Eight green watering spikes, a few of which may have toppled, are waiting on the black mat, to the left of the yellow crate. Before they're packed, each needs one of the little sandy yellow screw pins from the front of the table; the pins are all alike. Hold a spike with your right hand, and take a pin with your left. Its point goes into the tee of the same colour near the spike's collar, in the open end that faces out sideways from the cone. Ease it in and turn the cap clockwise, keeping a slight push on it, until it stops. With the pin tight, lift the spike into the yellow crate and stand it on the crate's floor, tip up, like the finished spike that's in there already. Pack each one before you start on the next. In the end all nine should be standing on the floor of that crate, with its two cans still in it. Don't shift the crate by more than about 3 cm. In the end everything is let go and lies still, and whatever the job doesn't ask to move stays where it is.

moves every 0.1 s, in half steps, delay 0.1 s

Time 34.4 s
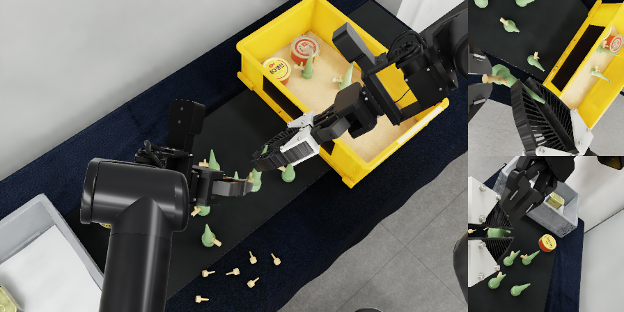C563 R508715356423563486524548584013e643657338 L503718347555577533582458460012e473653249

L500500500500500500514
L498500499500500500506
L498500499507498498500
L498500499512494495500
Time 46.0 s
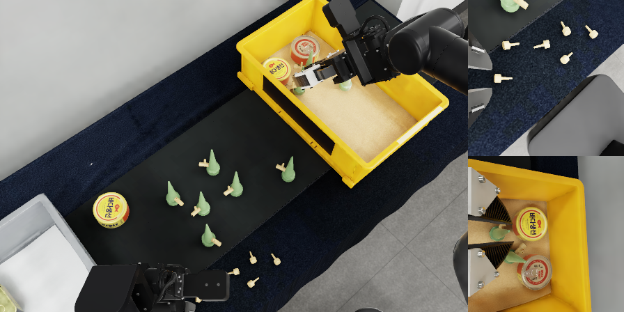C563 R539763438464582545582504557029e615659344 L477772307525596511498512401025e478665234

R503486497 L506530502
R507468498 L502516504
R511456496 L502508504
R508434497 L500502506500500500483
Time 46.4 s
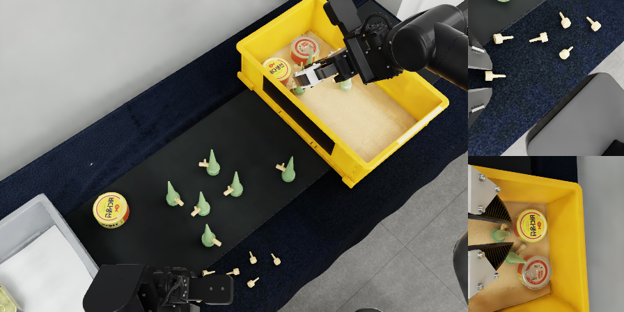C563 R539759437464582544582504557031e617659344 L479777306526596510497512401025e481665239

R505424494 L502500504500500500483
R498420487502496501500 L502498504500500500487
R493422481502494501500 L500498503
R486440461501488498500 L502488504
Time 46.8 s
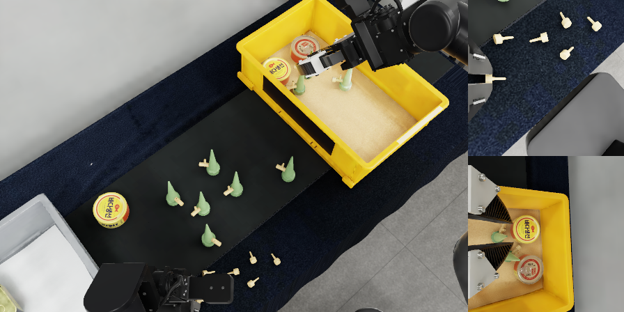C563 R539745434464582544581504559031e624657345 L479778307526596510497511401012e481665239

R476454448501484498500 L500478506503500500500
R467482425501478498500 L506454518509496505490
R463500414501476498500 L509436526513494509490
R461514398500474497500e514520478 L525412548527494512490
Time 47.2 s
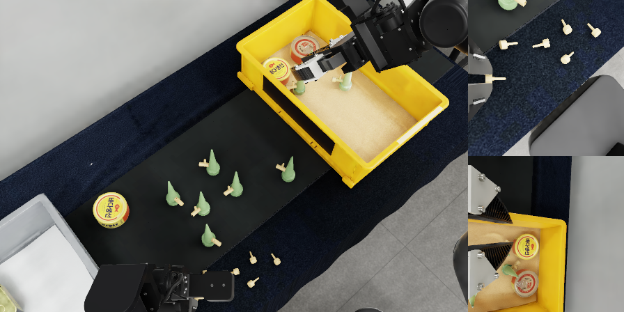C563 R532738421459582539572503570031e629658343 L479770309521597514499515401011e479666230

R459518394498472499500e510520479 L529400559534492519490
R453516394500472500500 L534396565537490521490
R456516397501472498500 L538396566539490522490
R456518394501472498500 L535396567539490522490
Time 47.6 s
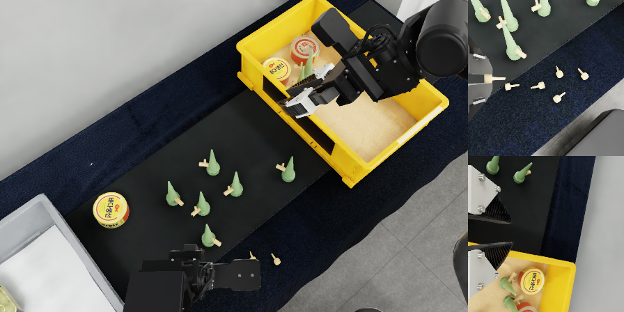C563 R525740403453582532559502581031e631660340 L482753319506593535502535406011e478667217

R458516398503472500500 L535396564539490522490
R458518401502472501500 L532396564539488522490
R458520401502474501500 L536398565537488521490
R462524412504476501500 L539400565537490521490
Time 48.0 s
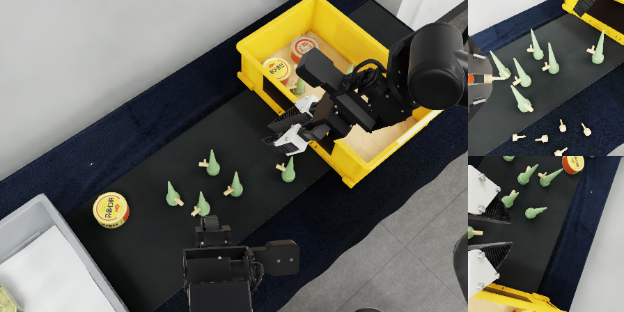C563 R515744381447582523541501591031e631662338 L487730334483577561500562421011e484671213

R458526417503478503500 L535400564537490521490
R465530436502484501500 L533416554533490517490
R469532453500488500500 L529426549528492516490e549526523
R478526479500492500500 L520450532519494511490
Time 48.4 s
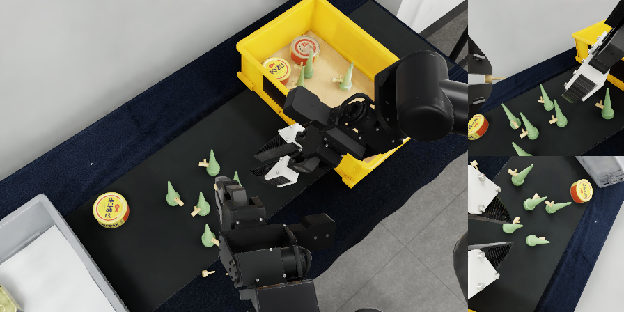C563 R508750368444581517529500596031e630664337 L492711346468557576494579439011e491676216

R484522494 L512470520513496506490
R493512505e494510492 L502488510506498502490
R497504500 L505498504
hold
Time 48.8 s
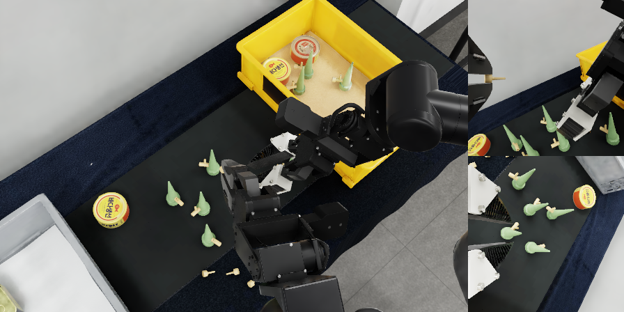C563 R506752367444581517528499596031e628665336 L493707349465552578493582443011e495678218

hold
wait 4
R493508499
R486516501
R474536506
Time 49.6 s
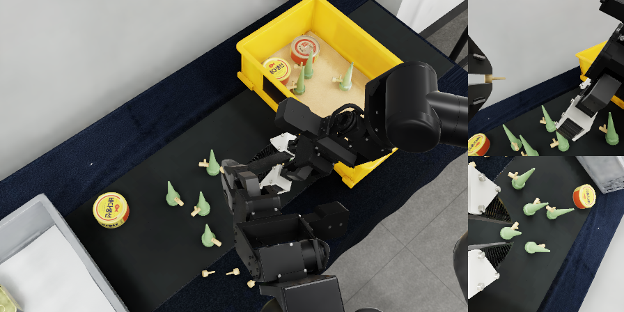C563 R505753367444581517528500596031e626666335 L494708349466552578493582443011e495678218

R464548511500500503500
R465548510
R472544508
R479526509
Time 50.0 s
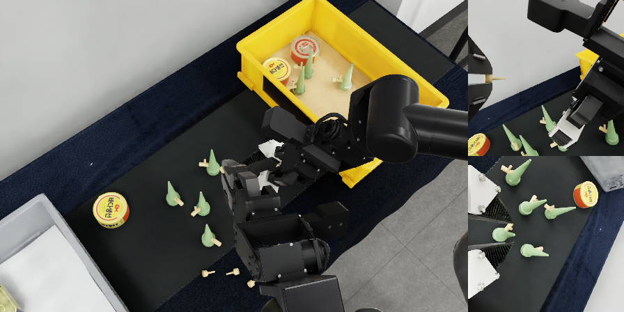C563 R499763369443580516528500596031e620668334 L494708349466552578493582443012e495678218

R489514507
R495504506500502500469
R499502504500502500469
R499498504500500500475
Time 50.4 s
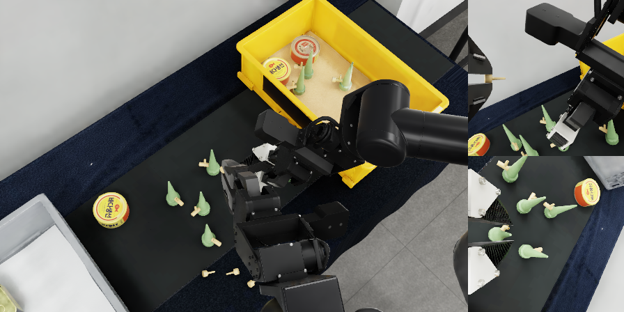C563 R497765369443580516528500596019e617669334 L494708349466552578493582443012e495678218

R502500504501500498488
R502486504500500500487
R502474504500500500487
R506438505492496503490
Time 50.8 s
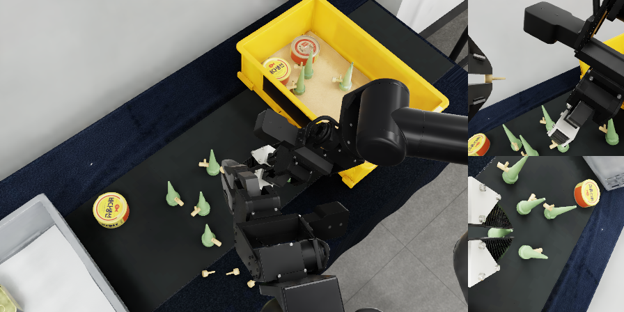C563 R497764368443581516528501596013e618668335 L494708349466552578493582443012e496678218

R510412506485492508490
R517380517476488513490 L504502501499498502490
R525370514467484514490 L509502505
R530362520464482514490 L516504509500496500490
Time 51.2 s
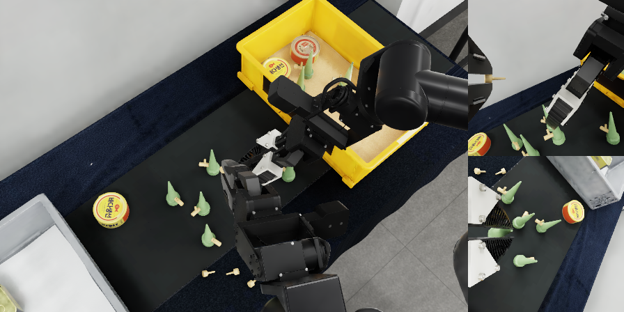C563 R500746365437578497519519596013e623661341 L494708349465552578493581442012e496678219

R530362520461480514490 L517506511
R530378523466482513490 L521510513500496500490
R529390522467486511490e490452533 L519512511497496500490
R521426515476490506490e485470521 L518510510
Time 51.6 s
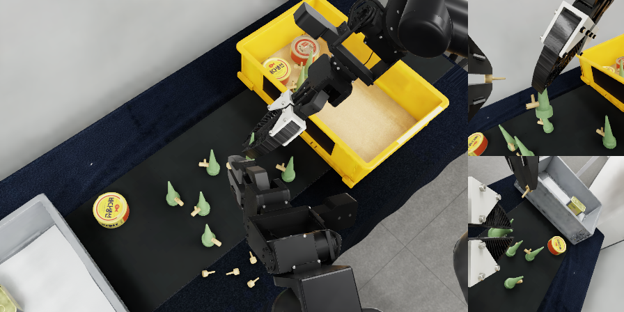C563 R505720366433566467502546589013e626649351 L497709351462552577495581442012e500679222

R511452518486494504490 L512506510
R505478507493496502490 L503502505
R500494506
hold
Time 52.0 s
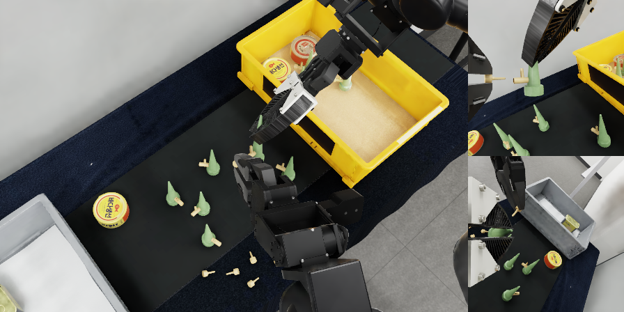C563 R508711367433561458497555584013e624645353 L499710353462553576496581441012e502680224

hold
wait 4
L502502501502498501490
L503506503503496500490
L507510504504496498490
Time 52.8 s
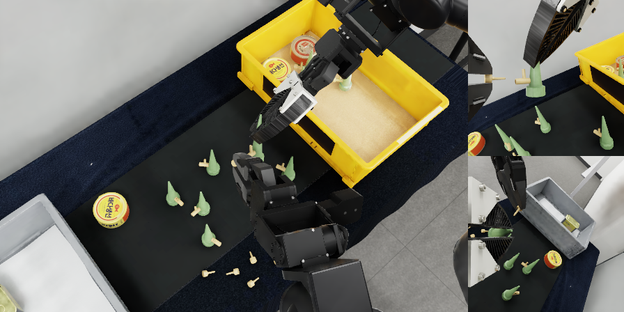C563 R508711368433561458497555584013e624645354 L499710353461552576496581442012e503680225

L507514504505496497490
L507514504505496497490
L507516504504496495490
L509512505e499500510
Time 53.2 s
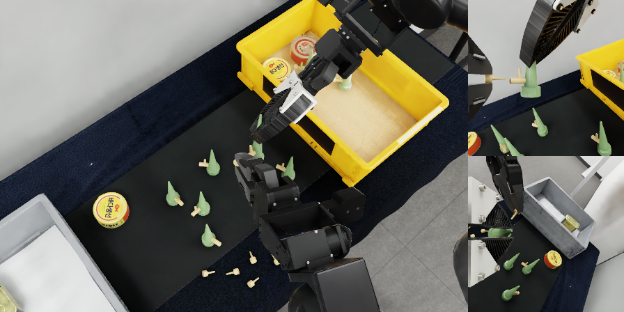C563 R508711368433561458497554584013e624645354 L500712354459549577499584446012e506681225

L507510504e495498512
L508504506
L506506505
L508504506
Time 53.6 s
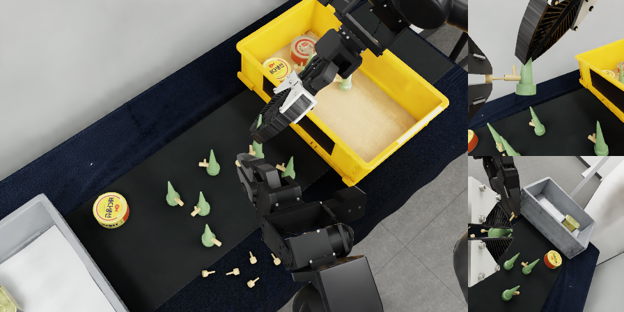C563 R508711368433561458497554584013e624645354 L501713355459549577499584446012e506681227

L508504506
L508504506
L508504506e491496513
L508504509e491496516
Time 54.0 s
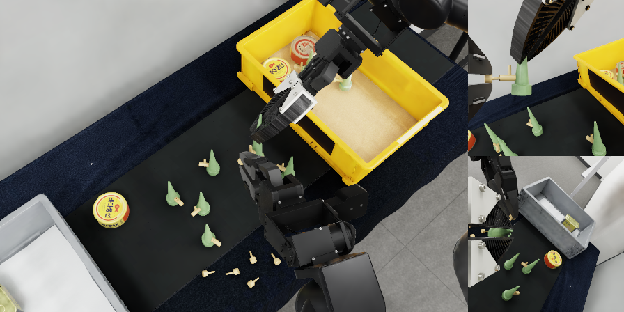C563 R508711368433561458497554584013e624645354 L502714356459549577500584446012e507681228

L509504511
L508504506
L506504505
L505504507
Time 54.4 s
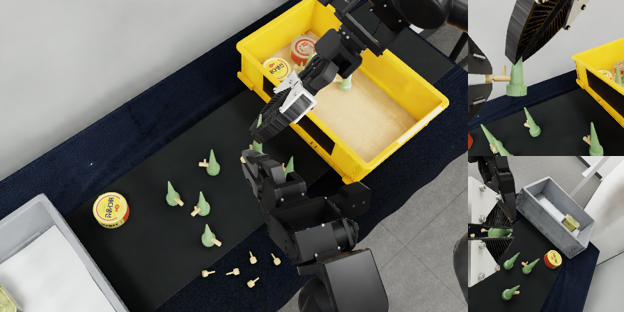C563 R508711368433561458497554584013e624645354 L503715357459549577499584446012e506681230

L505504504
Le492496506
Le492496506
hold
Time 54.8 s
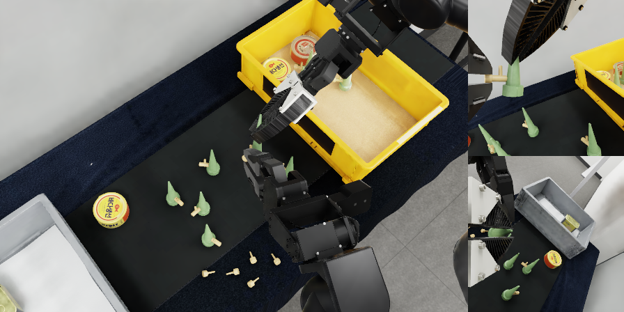C563 R508711368433561458497554584013e624645354 L504715358460549577500584446012e506680231

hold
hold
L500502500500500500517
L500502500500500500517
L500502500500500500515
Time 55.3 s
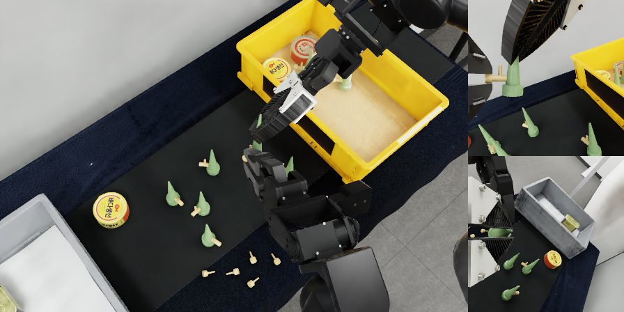C563 R508711368433561458497554584013e624645354 L503715358459549577500584446017e506680231

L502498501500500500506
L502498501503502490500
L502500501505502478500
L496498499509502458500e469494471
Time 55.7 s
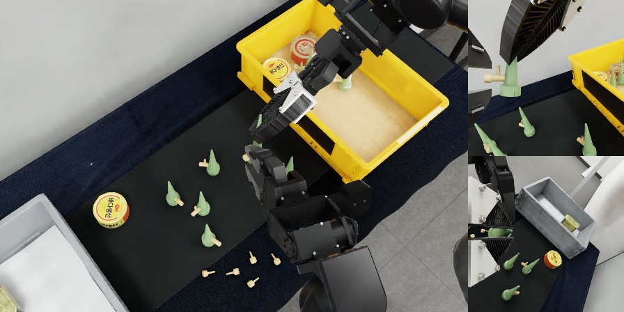C563 R508711368433561458497555584013e624645354 L504716358464551578505585447027e504680229

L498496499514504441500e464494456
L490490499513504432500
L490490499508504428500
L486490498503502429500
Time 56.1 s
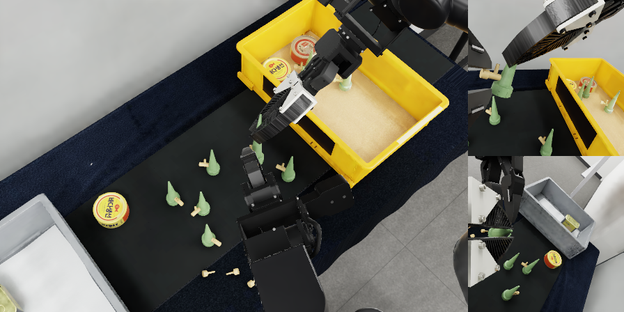C563 R508711368433561458497554584013e624645354 L506717358490556582538579451027e499679223

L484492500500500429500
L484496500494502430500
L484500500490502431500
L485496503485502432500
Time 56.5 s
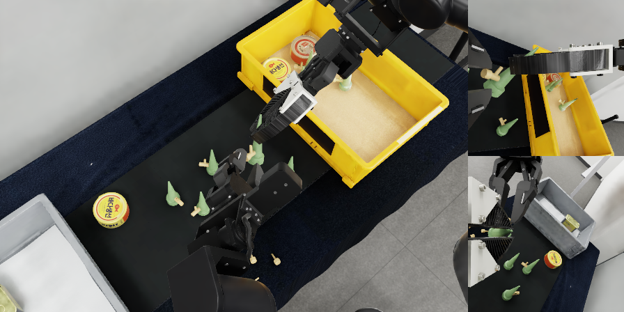C563 R508711368433561458497555584013e624645354 L506716358526554580573543447027e497678223

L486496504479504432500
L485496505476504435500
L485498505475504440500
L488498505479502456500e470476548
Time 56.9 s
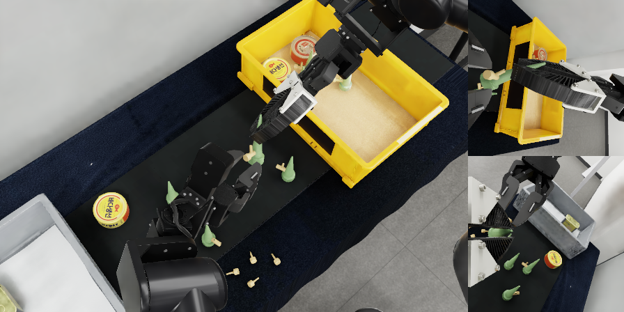C563 R508711368433561458497555584013e624645354 L505715357551549570580501441027e495676230

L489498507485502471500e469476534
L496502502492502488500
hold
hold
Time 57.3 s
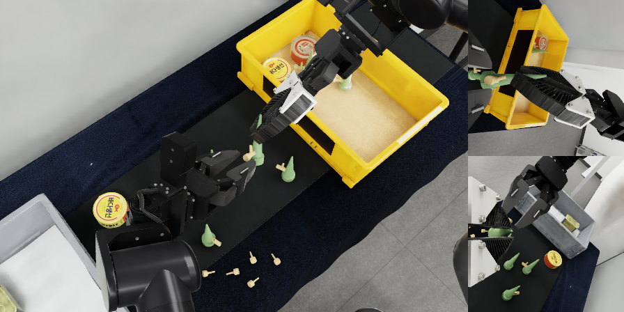C563 R508711368433561458497555584013e624645354 L503715358560545566578482441027e491673236

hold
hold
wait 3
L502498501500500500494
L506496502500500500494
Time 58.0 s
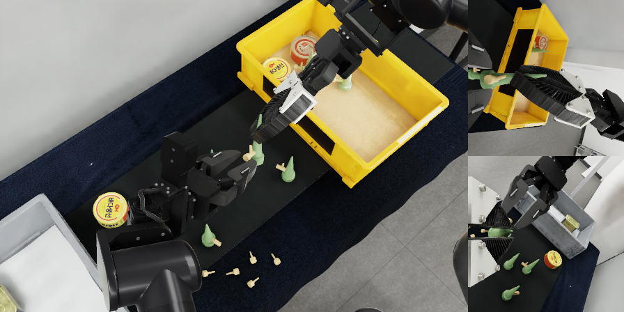C563 R508711368433561458497555584013e624645354 L504715358561545566578481441027e491673236

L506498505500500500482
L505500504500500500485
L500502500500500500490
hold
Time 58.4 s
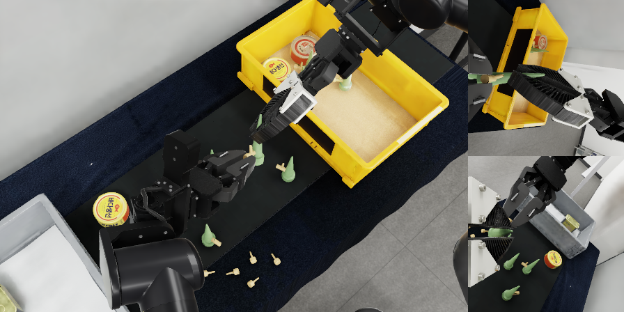C563 R508711368433561458497555584013e624645354 L505715359560545566578481441011e491673237

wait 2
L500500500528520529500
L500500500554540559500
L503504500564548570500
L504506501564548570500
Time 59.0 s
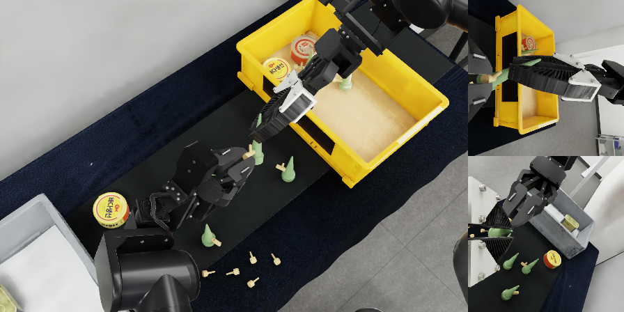C563 R508711368432561458497554584013e624645354 L505714359560544566566518427011e489672237

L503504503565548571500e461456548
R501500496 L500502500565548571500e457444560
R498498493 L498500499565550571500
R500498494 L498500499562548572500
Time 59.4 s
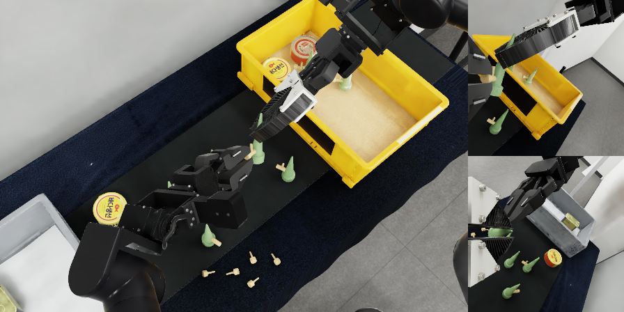C563 R508712368433561459497554584013e624645354 L505716359560543567509580441012e482664245

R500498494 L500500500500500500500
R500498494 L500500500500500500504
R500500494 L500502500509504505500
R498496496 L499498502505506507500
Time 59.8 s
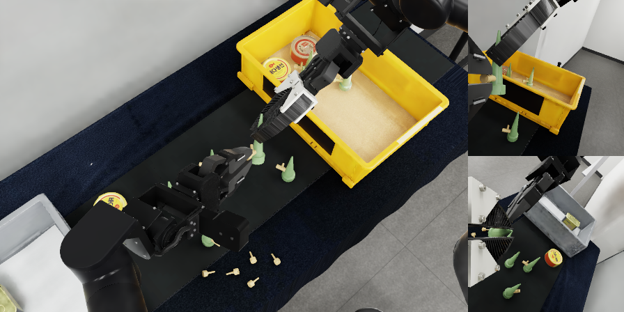C563 R508712368433561458497554584013e624645354 L505716359561544567494586449012e480660249

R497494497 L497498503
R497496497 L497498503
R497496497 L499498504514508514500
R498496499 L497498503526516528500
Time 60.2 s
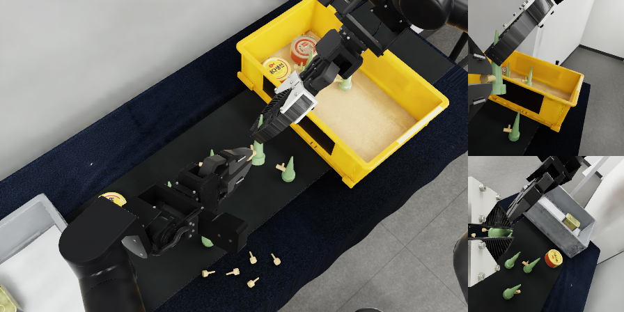C563 R508712368433561458497554584013e624645353 L505716359561543567492587451012e479658250

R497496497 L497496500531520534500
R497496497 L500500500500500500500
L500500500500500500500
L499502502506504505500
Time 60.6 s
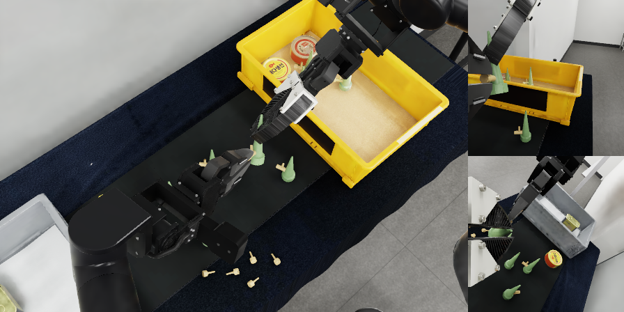C563 R508712368433561458497554584013e624645354 L505716359561542567479590462012e477657249

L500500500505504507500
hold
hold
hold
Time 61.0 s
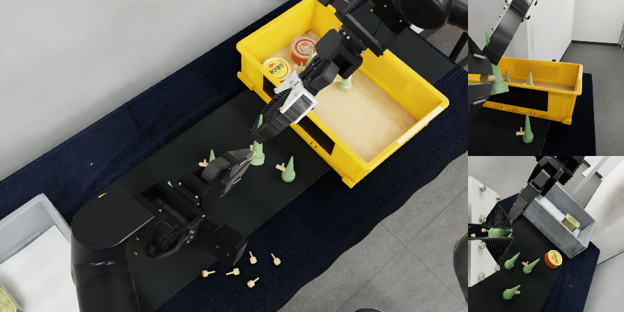C563 R508712368433561458497554584013e624645354 L505716358561543567476590464012e477657249

hold
L500502503500498500514
L500502503500498500514
L500500500500500500512
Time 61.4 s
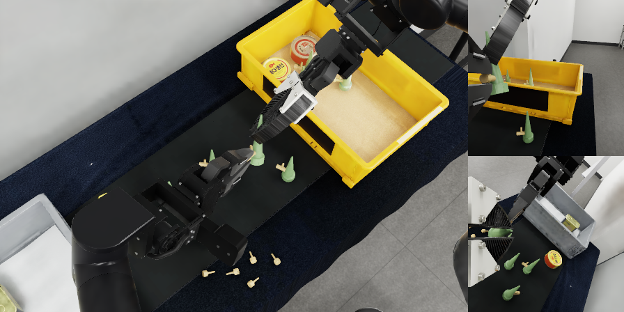C563 R508711367433560458496555584013e624645354 L505716359560543567476590464017e477657249

R502504507 L500496500500500500505
R503504508 L494496498
R505506510 L492494494
R506506508 L489498482493494496500
